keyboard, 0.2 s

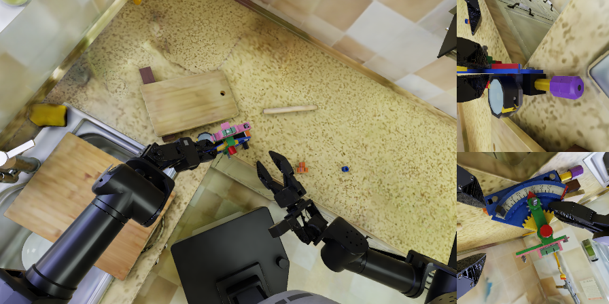R 215 703 126, -52 13 85, 29 -91 31, 67. L 57 716 151, 65 71 28, -39 -1 92, 6. Camera 799, 14 97 19, 99 -14 0

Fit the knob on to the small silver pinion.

R> d6 r5 s2 i1 q1 l4 L> x6
